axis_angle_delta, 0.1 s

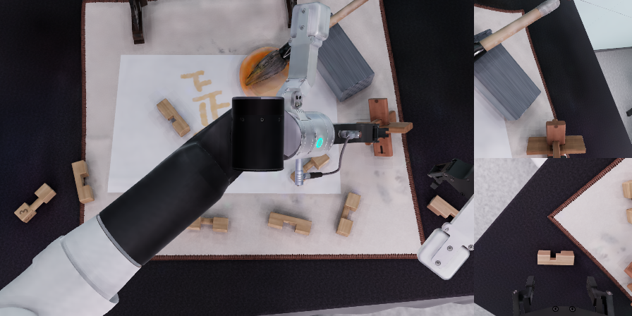R 327 -300 79, 0 0 -100, 67 74 0, 70. L 433 -183 69, 27 -64 -72, -27 -77 58, 9. Camera 143 -5 860, 31 1 -95, -3 -100 -2

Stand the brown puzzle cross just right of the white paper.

right position: -0.1 -0.1 -1.2; rotation: -0.20 0.29 -0.93 0.2
left position: 0.0 0.0 0.1; rotation: -0.78 -0.23 0.58 0.1; gripper: 0.0
